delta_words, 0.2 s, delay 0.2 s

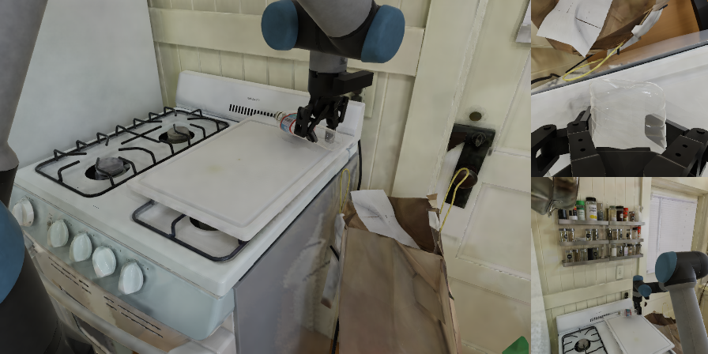R 124 330 717, -1 100 0, -76 0 -65, 50. Camera 394, 0 51 86, 100 0 0

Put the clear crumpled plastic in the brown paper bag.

R left 1 up 51 near 15 cw 1 close 40
